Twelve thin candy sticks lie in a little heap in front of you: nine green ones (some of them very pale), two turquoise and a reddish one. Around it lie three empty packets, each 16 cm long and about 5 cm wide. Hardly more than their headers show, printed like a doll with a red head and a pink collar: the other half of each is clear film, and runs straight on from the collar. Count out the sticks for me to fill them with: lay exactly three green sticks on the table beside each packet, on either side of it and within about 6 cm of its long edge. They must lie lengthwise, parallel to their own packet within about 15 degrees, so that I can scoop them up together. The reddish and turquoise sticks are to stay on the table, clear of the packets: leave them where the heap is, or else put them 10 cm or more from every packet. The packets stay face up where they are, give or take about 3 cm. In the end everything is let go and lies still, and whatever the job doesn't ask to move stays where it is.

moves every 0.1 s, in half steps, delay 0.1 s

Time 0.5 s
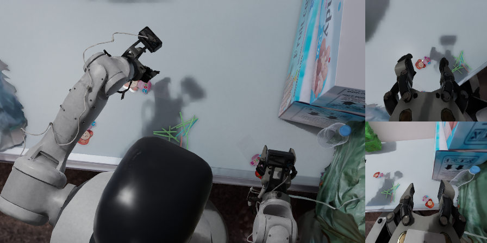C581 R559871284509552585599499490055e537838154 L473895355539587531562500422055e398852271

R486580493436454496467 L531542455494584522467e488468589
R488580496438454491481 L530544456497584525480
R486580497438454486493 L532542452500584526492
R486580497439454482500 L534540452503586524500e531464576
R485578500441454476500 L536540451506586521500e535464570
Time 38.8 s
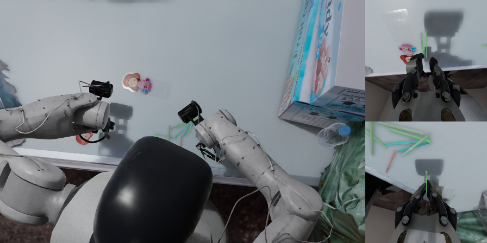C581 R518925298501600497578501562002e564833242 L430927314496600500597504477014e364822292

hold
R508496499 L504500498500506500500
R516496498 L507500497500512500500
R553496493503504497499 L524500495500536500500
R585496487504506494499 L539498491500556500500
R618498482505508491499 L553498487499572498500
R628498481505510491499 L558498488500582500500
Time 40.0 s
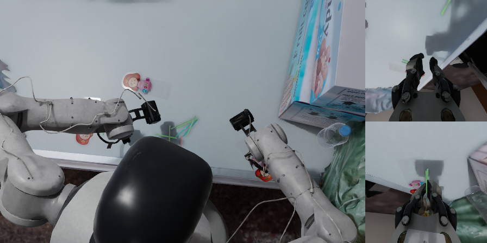C581 R559926291510599502584490554002e580826226 L453927306498600502524503403014e380825304

R519532492 L558498488502584499500
R501526497 L559498487500584500500
R497518499 L558498489502584499500
R498508501500500500514 L561498490502586499500
R497502499500498500513 L558498488502586499500
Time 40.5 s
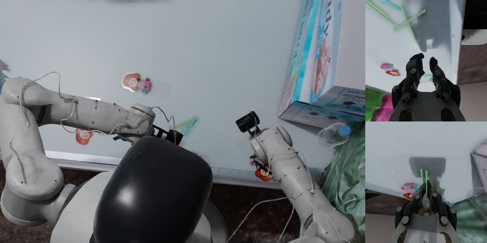C581 R563932291511599502584489552003e579827225 L467927299501600503449503414014e394826310

R500484500500498500510 L560498489502584499500e562502514
R500466500 L558498489500584500500e566496514
R501456502 L558500488500582500500
R500454504e510492483 L555502493502580499500
R500472504e506500487 L545510493502562499500
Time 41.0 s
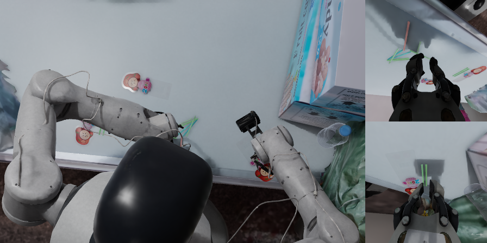C581 R563926290511599502584490553014e581825224 L479927293504600501403504475014e410824314

R499492503 L531518496503546501500e575464519
L514522498501524502500e562464516
L506520510504512500500
L499518509
L500514500
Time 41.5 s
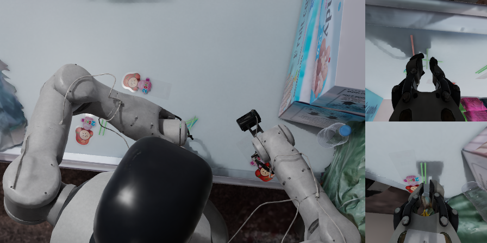C581 R563923291511599502584490553014e581825223 L484931292504600501400504503014e423819317

L501508497e524484505
L501502497e522482506
L502498506
hold
hold
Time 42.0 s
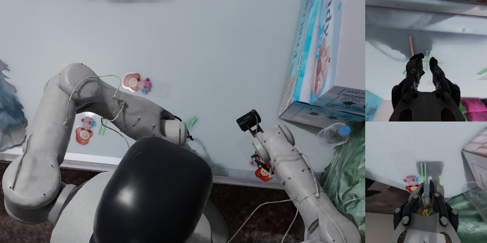C581 R563923291511599502584490553014e581825223 L483933292504600501400504503014e426817318

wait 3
L500504500
L497508499
L493510499500502500500e519486503
L494512496e526482505
L497510503
L497512503
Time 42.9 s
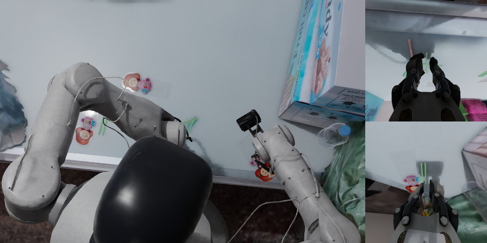C581 R563923291511599502584490553014e581825223 L483935291504600501400504504014e429816318

L498512501
L499510498e521490498
L499508498e523486499
L500504504
L497504503
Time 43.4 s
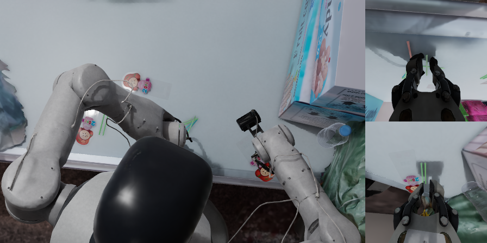C581 R563923291511599502584490553014e581825223 L483937291504600501400504504014e432814317

L500500500
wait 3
L500502500500500500495
L500502500500500500495
L500502500500500500489
L499502498500500500492
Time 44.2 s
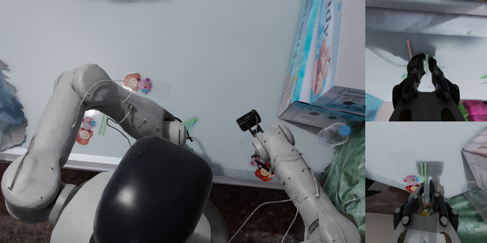C581 R563923291511599502584490553014e581825223 L483937292504600501400504504005e433814317

hold
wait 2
L499488498
L499474498
L501454502e501458519
L505442507e502448521
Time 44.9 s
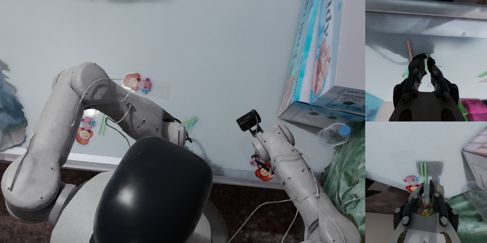C581 R563923291511599502584490553014e581825223 L483934291504600500400504504002e432813318

L504462509
L502486506
L501496502
hold
L501498502
L502498504
hold
L497498503500494500499
L493498503500488500499
